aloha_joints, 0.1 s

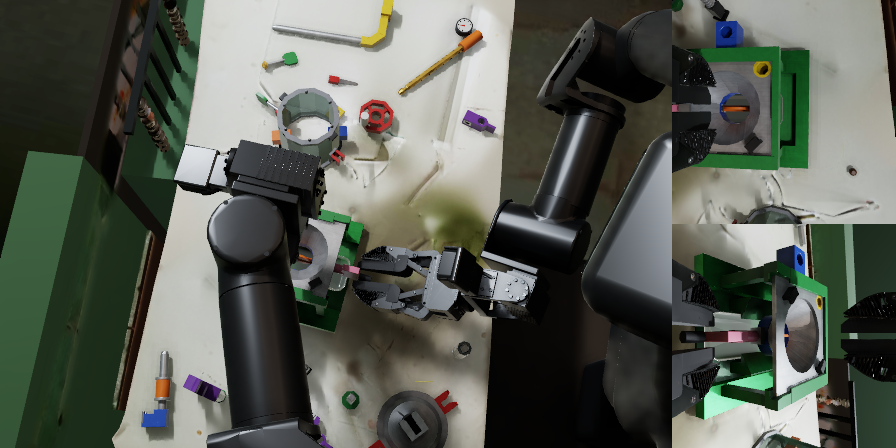R joints 163 -144 -95 -115 -41 -7 -80, 325 -49 48, 89 -1 -45, -1 -100 0, 20. L joints -84 12 -93 -77 169 24 82, 429 -51 155, -3 1 -100, 0 -100 -1, 7. Camera 304 198 1105, 8 -29 -96, -97 -26 0
[-1.472, 0.207, -1.627, -1.342, 2.941, 0.413, 1.438, 0.08, 2.852, -2.507, -1.657, -2.009, -0.712, -0.122, -1.392, 0.24]

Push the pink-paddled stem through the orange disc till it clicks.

[-1.472, 0.207, -1.627, -1.342, 2.941, 0.413, 1.438, 0.08, 2.864, -2.511, -1.650, -1.994, -0.696, -0.137, -1.393, 0.25]
